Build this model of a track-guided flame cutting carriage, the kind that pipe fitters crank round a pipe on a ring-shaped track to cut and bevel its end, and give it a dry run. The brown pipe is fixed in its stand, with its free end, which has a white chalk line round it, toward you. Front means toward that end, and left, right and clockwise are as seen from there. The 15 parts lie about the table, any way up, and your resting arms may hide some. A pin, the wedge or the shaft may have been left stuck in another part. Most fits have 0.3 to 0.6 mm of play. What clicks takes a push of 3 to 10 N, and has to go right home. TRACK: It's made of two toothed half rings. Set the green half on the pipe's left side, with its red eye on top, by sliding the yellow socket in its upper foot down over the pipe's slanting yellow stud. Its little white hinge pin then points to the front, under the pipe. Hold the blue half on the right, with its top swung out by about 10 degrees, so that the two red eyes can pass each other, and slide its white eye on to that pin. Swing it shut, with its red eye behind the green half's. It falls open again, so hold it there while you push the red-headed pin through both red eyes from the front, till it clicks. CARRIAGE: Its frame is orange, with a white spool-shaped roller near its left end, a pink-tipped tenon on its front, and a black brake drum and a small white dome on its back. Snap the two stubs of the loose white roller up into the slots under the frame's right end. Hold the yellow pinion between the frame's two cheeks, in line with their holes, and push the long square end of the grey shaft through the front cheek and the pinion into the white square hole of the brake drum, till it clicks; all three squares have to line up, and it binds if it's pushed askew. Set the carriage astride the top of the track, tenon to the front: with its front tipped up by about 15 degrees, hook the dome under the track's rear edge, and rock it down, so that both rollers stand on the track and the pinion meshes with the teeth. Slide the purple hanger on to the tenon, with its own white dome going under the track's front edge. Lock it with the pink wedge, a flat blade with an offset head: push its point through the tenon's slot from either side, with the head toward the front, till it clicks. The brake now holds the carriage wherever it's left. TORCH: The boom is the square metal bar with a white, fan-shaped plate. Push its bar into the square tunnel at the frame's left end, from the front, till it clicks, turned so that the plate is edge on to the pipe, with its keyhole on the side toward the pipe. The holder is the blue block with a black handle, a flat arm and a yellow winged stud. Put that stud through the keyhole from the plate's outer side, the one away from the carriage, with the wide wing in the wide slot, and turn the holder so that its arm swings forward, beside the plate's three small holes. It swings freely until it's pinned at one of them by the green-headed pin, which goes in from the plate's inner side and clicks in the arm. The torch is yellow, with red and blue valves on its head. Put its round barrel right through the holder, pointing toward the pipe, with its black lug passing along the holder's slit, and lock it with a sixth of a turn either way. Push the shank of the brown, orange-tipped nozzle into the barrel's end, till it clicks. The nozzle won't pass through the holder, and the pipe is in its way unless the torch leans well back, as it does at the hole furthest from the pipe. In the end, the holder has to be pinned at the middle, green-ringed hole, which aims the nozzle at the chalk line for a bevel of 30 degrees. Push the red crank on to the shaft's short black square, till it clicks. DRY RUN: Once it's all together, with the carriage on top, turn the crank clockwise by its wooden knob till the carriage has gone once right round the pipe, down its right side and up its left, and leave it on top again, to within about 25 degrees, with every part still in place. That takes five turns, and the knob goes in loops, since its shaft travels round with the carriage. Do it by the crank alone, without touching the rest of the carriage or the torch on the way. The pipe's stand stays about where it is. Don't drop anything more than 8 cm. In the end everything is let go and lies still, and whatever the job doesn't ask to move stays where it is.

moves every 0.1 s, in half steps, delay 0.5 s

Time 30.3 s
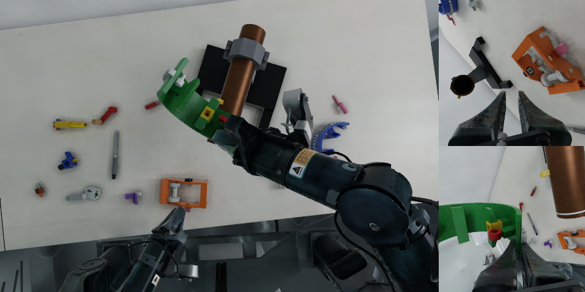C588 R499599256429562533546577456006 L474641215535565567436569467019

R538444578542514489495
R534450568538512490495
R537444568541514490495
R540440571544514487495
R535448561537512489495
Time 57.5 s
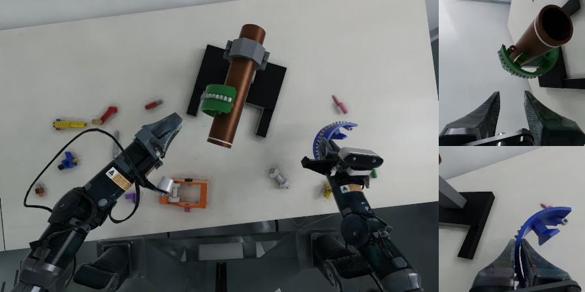C588 R568647256498562578597520486009 L479615266568530567481595476035

R456478465482508547492 L521522422455516477500
R456480465480508548492 L521524422455514477500
R458482463476510547492 L521524422453514479500
R456482462474508545492 L520522421453514482500
R458484460472510545492 L520520421452514483500
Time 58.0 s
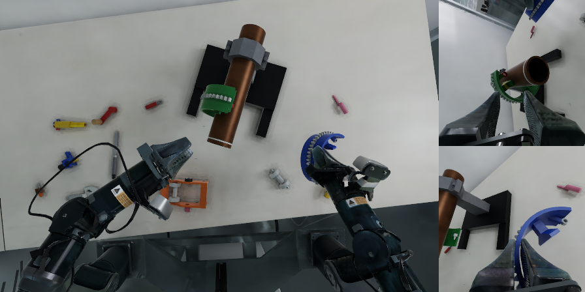C588 R560640251485563576585548477009 L483618254578530555497589455035

R456484459472508542492 L521520419451516484500
R455486458470508544492 L521520419449514486500
R455486458469508542492 L521520419451514487500
R455486455467506541492 L521518422451514487500
R455484455465506541492 L523516424449514489500
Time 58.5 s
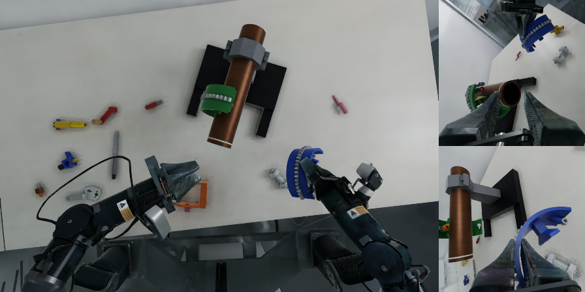C588 R550637242467567567562569462009 L488622239588530537506570428035

R452484455465504541492 L523514426448512490500
R452482455463504540492 L523518426446512491500
R451482453462504538492 L524518431446510491500
R451482453462504538492 L527518434448510493500
R449482452460504537492 L518514453462506496500
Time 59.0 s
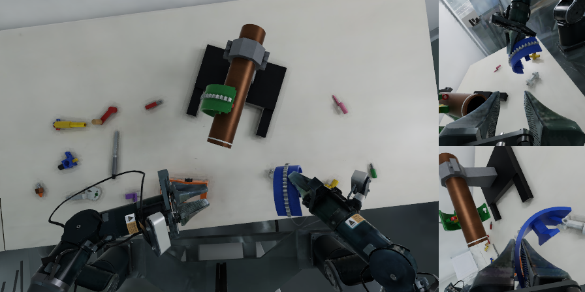C588 R541636234451568554540573444009 L493625226593529520506542410035

R448482450459502538492 L509508475477502497500
R445484448458502537492 L501508487489500500500
R445488448456502535492 L500508489492500500500
R446494449455502534492 L500508489493500501500
R453500453456502530492 L500510489493500501500
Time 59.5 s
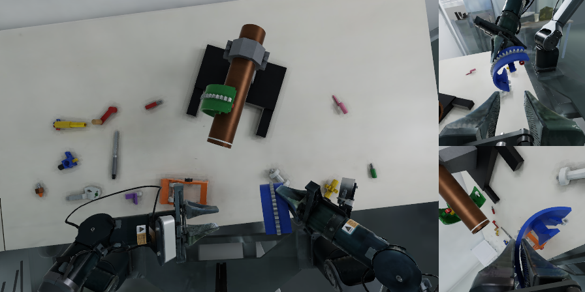C588 R533634226438566542522566428009 L498627214596527505502513401035

R462504459462502524492 L500508492
R469508463467502518492 L499504496
R475510469475502514492
R479512473477502511492
R483512480479504510492
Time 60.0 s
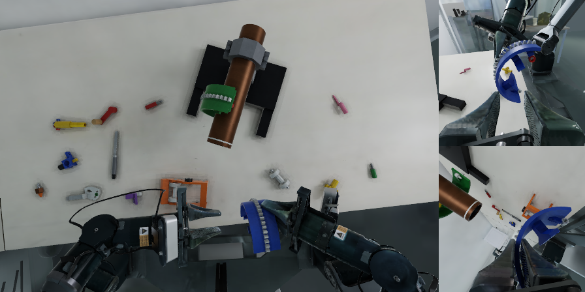C588 R522629218423558528504548412009 L499627211596526502501505400035

R484512482480504508492
R484514482479504507492
R486512480480504508492
R490510484483504506492
R494508489489502503492
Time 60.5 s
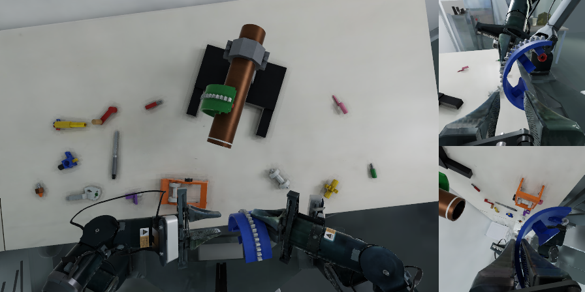C588 R517630212418553521499535406009 L499628210596527502501503400035

R497506492492500503492
R497506492492500503492
R497506489492500503492
R497506489493500501492
R499504490493500501492
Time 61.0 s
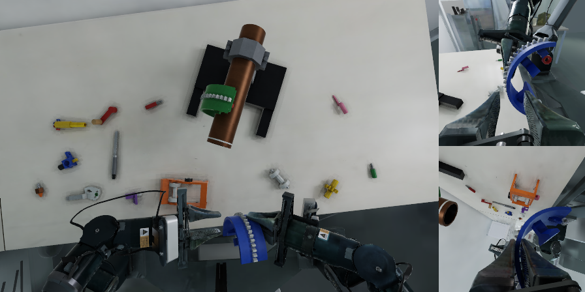C588 R515631211416551519496527404009 L499628210596527502501503400035

R499502493
R499500496
hold
hold
hold
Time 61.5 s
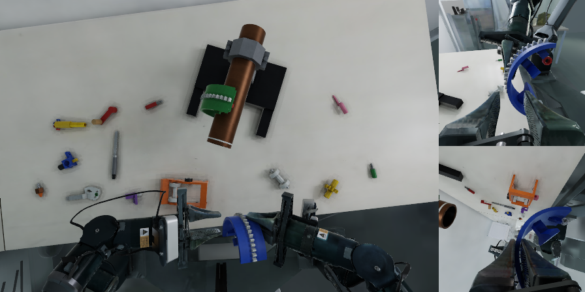C588 R514632210416552518495525403009 L499628210596527502501503400035

hold
hold
hold
hold
L514504503500500497500
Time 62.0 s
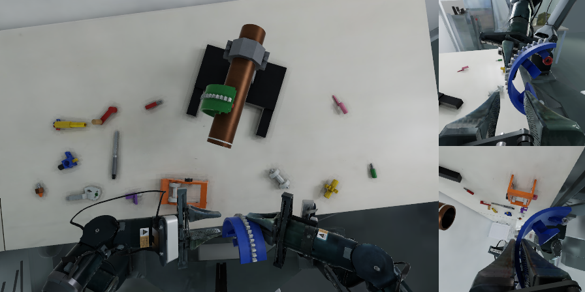C588 R514632210416552518494524403009 L499628210596527502501503400035

L525506503499498496500
L524506504
L524506507
L524506507
L520504506
L520500509
L521498507
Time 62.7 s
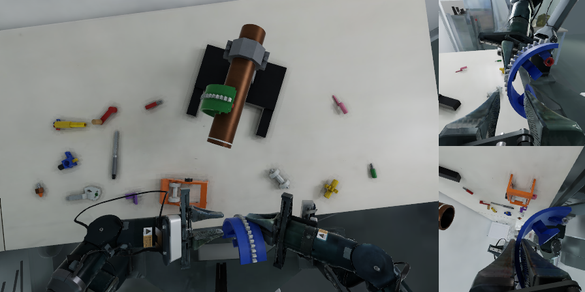C588 R514632210416551517495524403009 L501628210597526502501502400035

L523498509
L520498509
L517496509
L516496507
L516496507
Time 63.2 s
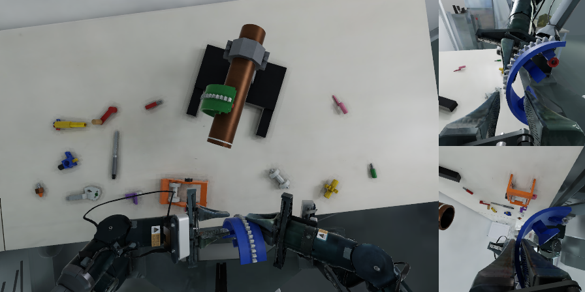C588 R514632210416551517495524403009 L504630210597526502502500400035

L513496507
L510494507
L508494508
L508494508
L507494507503500497466
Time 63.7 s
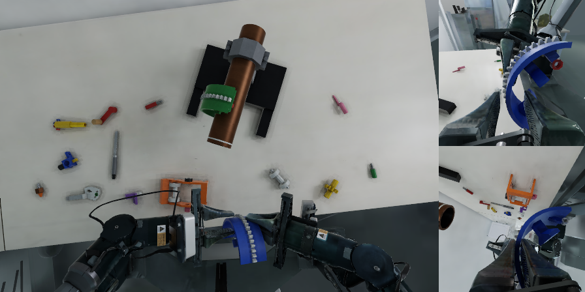C588 R514632210416551517495524403009 L506631210597526502502500400035

L506496506501500499466
L503498503501500499481
L503498500499502499494
L503498500499502499494
L501496501499500499494
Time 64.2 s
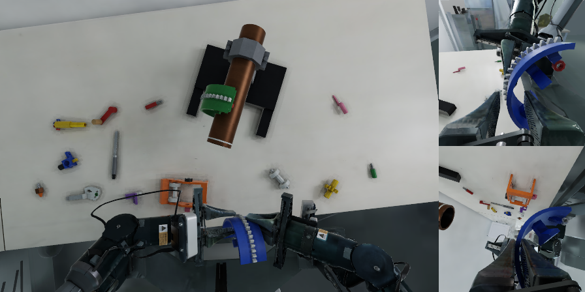C588 R514632210416551517495524403009 L507631210597526502502501400035

L501496501
hold
hold
hold
hold
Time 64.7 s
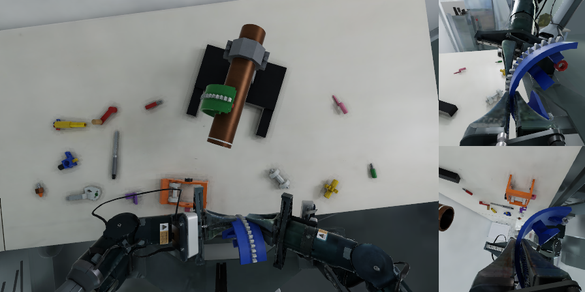C588 R514632209416552517494523403009 L508631211597525503502502400007

hold
R499498501503498500514
R499498501503498500514
R500498500503500500510
L499502496
L497504494
R503504503 L497502494
R514496500 L497502497
R524490499 L497504497
R528488494 L497502497
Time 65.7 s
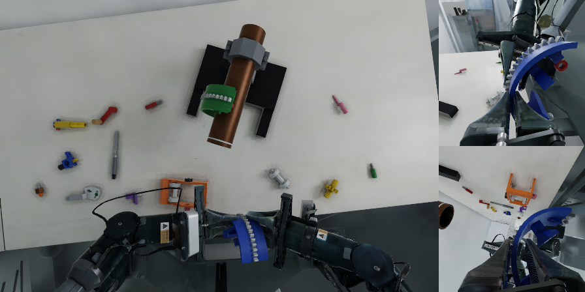C588 R514632209416551517495524403021 L508630211597525503502502400007

R518490493 L497502497
R525486492
R534478492
R528482492
R514492492
